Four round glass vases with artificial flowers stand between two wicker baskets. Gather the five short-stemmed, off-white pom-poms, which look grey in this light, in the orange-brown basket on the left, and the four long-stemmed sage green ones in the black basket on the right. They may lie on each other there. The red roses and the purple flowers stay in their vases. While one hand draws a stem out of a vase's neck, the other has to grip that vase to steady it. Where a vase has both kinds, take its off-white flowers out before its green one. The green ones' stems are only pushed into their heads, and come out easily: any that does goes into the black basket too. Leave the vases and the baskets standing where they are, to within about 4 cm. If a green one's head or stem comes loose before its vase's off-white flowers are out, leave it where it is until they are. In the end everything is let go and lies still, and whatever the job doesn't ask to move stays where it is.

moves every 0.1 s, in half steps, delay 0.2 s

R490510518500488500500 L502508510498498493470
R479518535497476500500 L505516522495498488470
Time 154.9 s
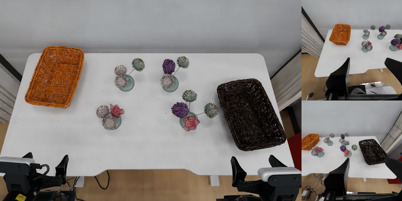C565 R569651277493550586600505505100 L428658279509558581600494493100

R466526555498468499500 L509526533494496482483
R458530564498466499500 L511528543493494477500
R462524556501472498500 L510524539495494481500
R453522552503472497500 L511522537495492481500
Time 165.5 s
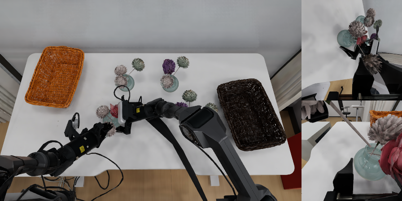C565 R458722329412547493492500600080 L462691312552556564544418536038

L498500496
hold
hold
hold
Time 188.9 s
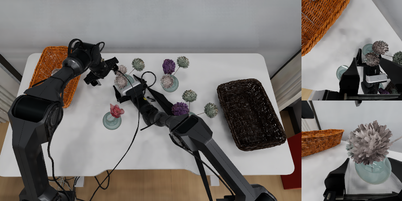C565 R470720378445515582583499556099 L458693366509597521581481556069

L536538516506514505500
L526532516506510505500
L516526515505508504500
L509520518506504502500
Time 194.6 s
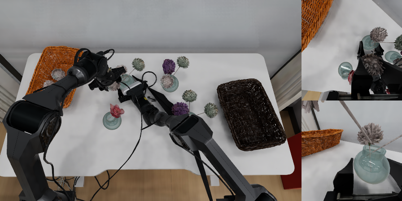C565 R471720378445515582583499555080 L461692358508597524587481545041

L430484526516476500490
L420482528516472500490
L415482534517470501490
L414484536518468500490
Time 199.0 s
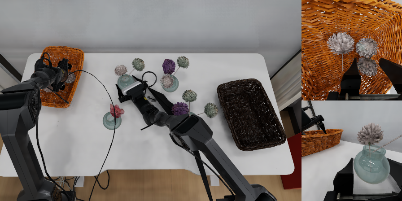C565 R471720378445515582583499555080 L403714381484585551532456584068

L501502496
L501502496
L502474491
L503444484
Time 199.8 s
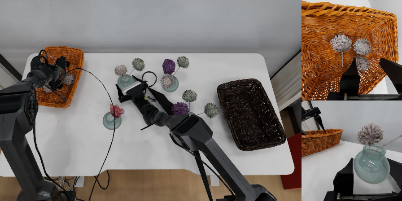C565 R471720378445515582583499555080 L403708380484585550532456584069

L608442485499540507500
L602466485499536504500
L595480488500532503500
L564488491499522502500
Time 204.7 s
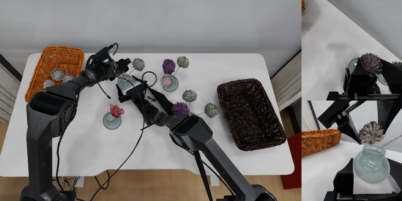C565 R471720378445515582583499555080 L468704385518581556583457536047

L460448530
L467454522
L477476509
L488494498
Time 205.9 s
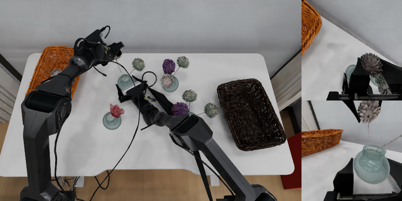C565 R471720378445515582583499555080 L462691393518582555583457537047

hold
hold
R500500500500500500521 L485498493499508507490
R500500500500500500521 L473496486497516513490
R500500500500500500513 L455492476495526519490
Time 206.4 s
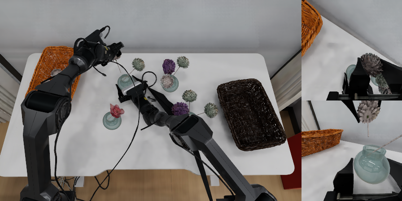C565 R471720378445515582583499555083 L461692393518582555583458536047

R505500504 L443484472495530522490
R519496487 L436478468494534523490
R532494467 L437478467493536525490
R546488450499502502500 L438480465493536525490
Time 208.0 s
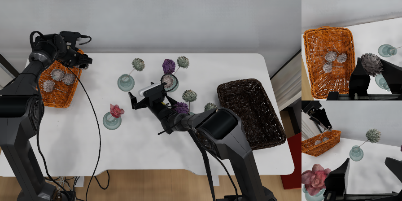C565 R491701358450538578586512550099 L429687378512594533598494480047

R563456474465504492500 L454506478496526512490
R566460474467504493500 L457510477496526512490
R571464473466510491500 L454514478496528512490
R575466471469512487500 L454518478496528512490
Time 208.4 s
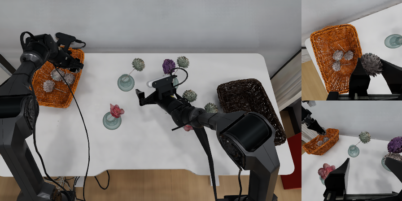C565 R500691354452552570587520545099 L421688375511595529594500465047

R575470471470514486500 L455520479494528511490
R579476466473520483500 L449528477493530512490
R583480465474524481500 L443538474493532512490
R571486470480522484500 L454538478492526509490
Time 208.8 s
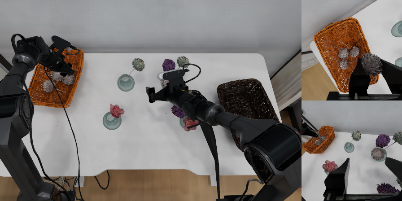C565 R510683350459565564591522536099 L413691372509596526587505451046

R575496471484526479500 L451548478491528511490
R579504466485530477500 L445554478493530512490
R568506470487526481500 L456550482494528511490
R563510474490526481500 L466556488496520507490
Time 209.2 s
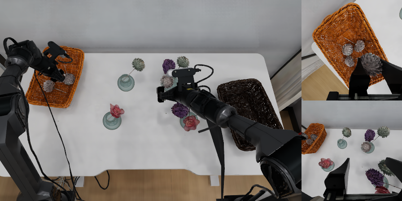C565 R521680345473574561596517522099 L405696368508597521578507437046

R555514477491522482500 L475556495499512507490
R552516478493522484500 L482556500501508506490
R548514480494518485500 L487550500499508504490
R534510487496512489500 L490534500499506504490
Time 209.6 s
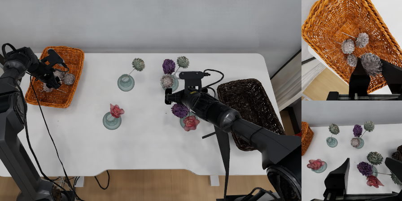C565 R530681342488579560599510507099 L399704366507598518570508429046

R530512491498510490500 L493530499
R528514494496510492500 L494528501
R526516493496510492500 L496528502
R525518495496510492500 L497528500
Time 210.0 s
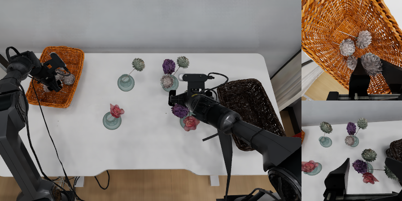C565 R534682340495581559600506500099 L399709366507598518568508427046

R526520493496508489500 L497526500
R526522493496508489500 L497526500
R526524493496508489500 L497526500
R522522495495506491500 L498520499
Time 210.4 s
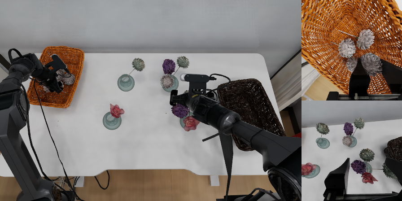C565 R536682340498580559600505496099 L399712366506598518568509427046

R517518495496504492500 L498514499
R514514496496502492500 L498510499
R514512496495502493500 L498508499
R512512495495502493500 L498508499
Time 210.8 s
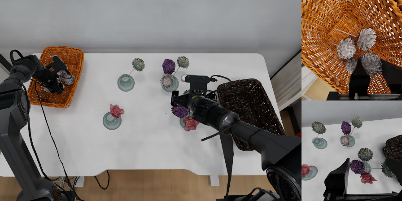C565 R537684340501581559600503494099 L398714366506598517568509427046

R512512495497502495500 L498508499
R511510496 L498506499
R507506498 L498504499
R506504499
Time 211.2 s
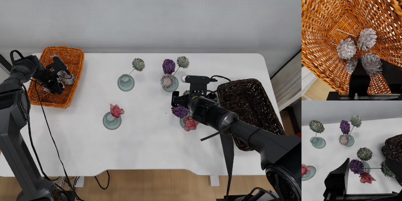C565 R538685339503581558600502494099 L398715366506598518568509427046

hold
hold
hold
L500500500500500500540
L500500500500500500540
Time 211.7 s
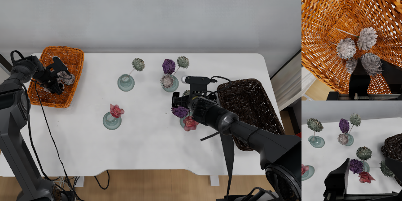C565 R539685339503582558600500494099 L398715366506598517568509427046

L500500500500500500540
L500500500500500500524
L500500500500500500510
hold
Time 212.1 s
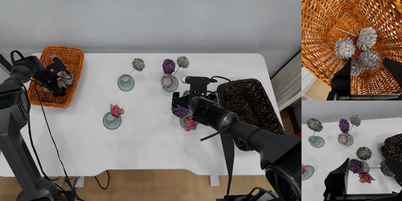C565 R539685339503582558600500494099 L398715366506598517568509427093

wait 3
L501478498
L501456496
L499424492501500498500
L498394490504500495500
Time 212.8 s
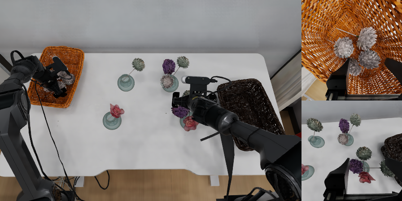C565 R539685339503582558600500494099 L398715366506598518567509427099

L522390489509498492500
L547396487513498490500
L573424487513496487500
L592452485511498486500
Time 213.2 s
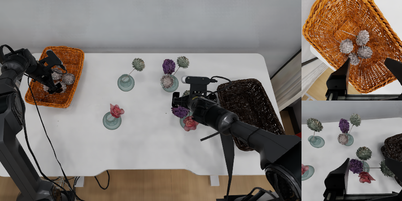C565 R539685339503582558600500494099 L398703365506598519568510427099

L598466490513496487500
L569474497510496490500
L568478499512496492500
L577478498513494490500
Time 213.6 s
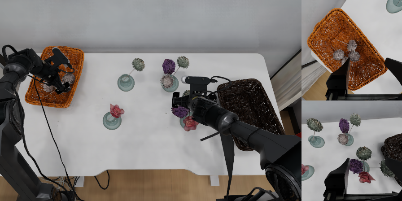C565 R539685339503582558600500494099 L411694362511596525568510428099

L589480495514494489500
L570482500512496492500
L568482499513496490500
L576484495513494490500
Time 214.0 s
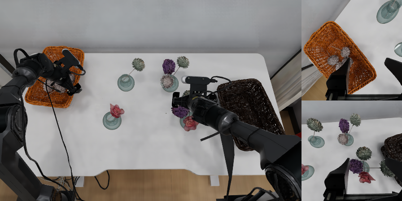C565 R539685339503582558600500494099 L422693360514594530569512429099

L589484492514494489500
L568484496512494489500
L568486496512494489500
L575486494514496489500
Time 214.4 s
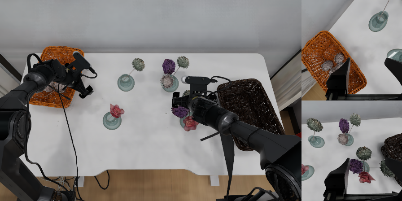C565 R539685339503582558600500494099 L434693358517592534570513430099

L589488490516496487500
L566486495512496489500
L566488495512494489500
L573490490513494487500
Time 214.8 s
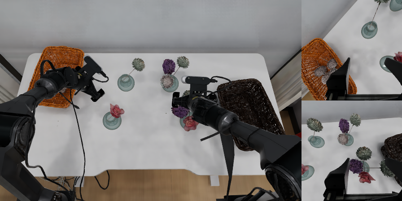C565 R539685339503582558600500494099 L445693356521590539571514431099

L587492486514496486500
L564490491512496489500
L563490489513496487500
L570492487514496486500
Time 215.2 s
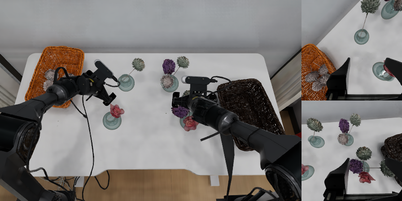C565 R539685339503582558600500494099 L457695353524587544572514432099

L582496482514498486500
L563492487510496488500
L561496485511496486500
L566504479513498487500
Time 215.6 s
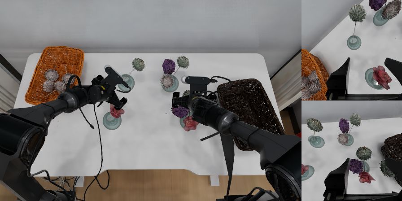C565 R539685339503582558600500494099 L468696350528582549573514433099

L578508474514500486500
L559508481510498488500
L558510480509498486500
L565512478510498485500
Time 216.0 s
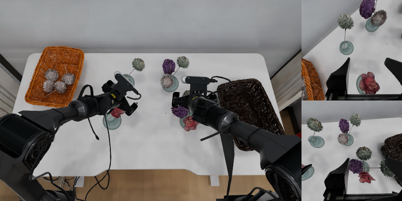C565 R539685339503582558600500494099 L478697346533577554573515433099

L577516470511500483500
L557510477510500488500
L557512477510500488500
L561516473511498483500
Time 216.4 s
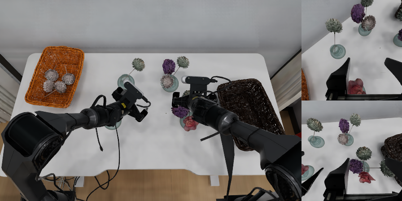C565 R539685339503582558600500494099 L488700342539572557573514434099

L572520466512498482500
L553514476508498484500
L551514475508498484500
L555520470510498482500
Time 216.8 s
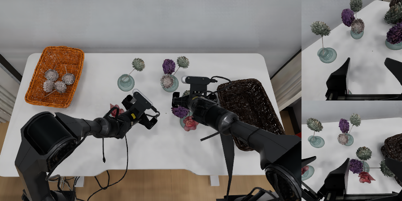C565 R539685339503582558600500494099 L498704337544566561573513433099

L567526462514498480500
L548518472510498485500
L548516472510498482500
L554520472512496479500
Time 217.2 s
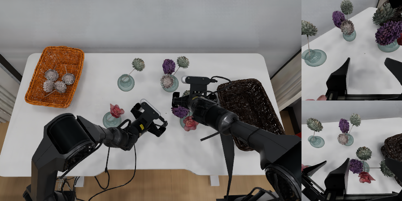C565 R539685339503582558600500494099 L507708331550559564573511433099

L568524465513498475500
L553512476511498480500
L557504484511496478500
L561500488512496476500
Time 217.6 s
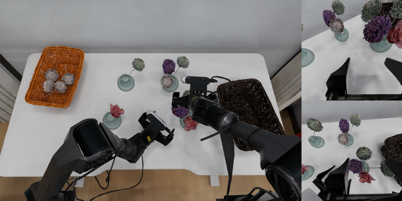C565 R539685339503582558600500494099 L515714325555551566574509433099

L564502488513496475500
L559500488512498479500
L541496494508496484500
L534492502506496487500
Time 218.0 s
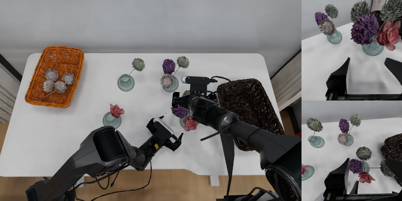C565 R539685339503582558600500494099 L524717322559542569574505433099

L532490505506496487500
L531490507504496488500
L528490507504496488500
L525490507503498490500
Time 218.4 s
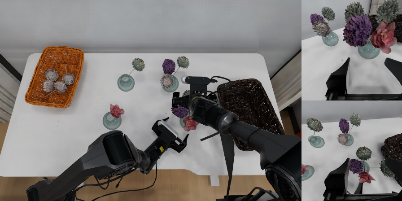C565 R539685339503582558600500494099 L530718321561536571575504434099

L523490506503498490500
L523490506503498490500
L525490505503498490500
L517490504502498491500
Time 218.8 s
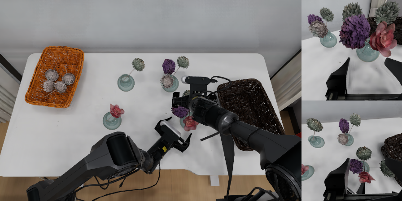C565 R539685339503582558600500494099 L533718322562534571575503434099

L512490502502498494500
L507488504502498494500
L507488504502498494500
L506488502502498494500
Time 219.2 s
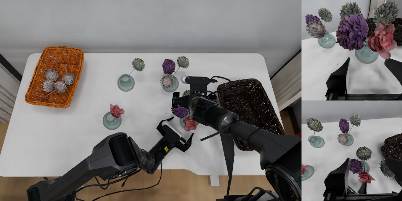C565 R539685339503582558600500494099 L534718322562532571575502434099

L506488502501498496500
L506490502
L504494501
L503496500
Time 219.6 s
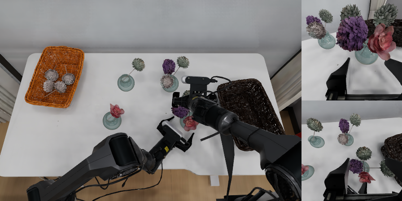C565 R539685339503582558600500494099 L535717322562531572575502434099

hold
hold
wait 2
R503520513498500499471 L513504513
R507536523500502497471 L524508522
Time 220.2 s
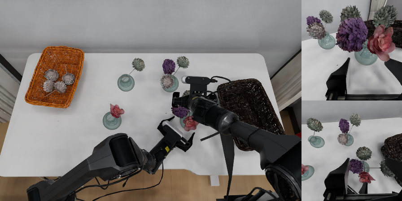C565 R539685339503582558600500494099 L535717322562531572576501435099

R506544531501502498484 L525514526
R498528527 L514522521
R491520526 L509524518
R491514524 L507524516
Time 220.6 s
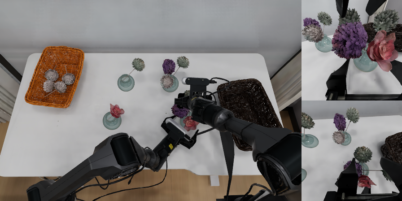C565 R541692341507582556600497492070 L539716325563528573576499435099

R491514524 L507520514
R491510524 L505518512
R489506522 L504518511
R491506521 L504518511
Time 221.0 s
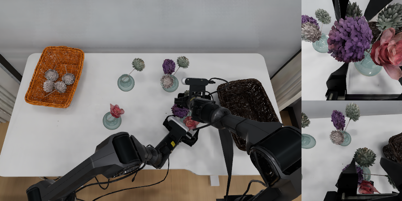C565 R542695343507582556600497492070 L541718328562528573576499435099

R491506521 L504518511
R492506519 L504520511
R490500515 L502518507
R490496512 L500516503
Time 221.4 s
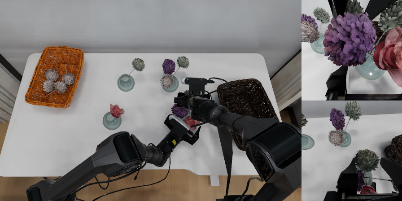C565 R542698345507582556600497492070 L542718329562529573577499436099

R491494511 L497514500
R490492510 L497514500
R490492510 L497512500
R490492510 L497512500
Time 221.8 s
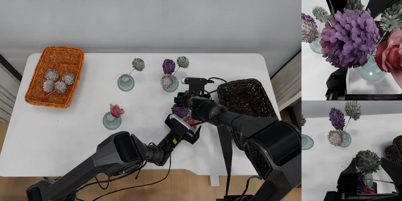C565 R542699346507582557600497492070 L543719330562529573577499436099

R492494506 L497512500
R495498503 L498508499
hold
hold
